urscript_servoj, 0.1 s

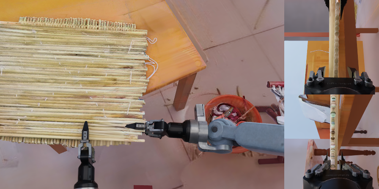R joints -40 43 -40 82 119 -14 -41, 406 -22 466, 45 89 0, 0 0 -100, 22. L joints 76 -68 -6 -91 77 4 -26, 459 97 463, 94 -35 0, 1 1 -100, 57. Camera 124 53 1385, 37 -16 -92, -39 -92 0
servoj([-0.6965, 0.7420, -0.7026, 1.4260, 2.0855, -0.2515, -0.7226]) # right
rq_move(202) # right
servoj([1.3276, -1.1950, -0.1098, -1.5867, 1.3362, 0.0682, -0.4599]) # left
rq_move(114) # left

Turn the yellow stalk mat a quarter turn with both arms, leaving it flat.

servoj([-0.6960, 0.7367, -0.7038, 1.4307, 2.0874, -0.2538, -0.7127]) # right
rq_move(255) # right
servoj([1.3146, -1.2061, -0.1055, -1.5786, 1.3358, 0.0707, -0.4520]) # left
rq_move(126) # left
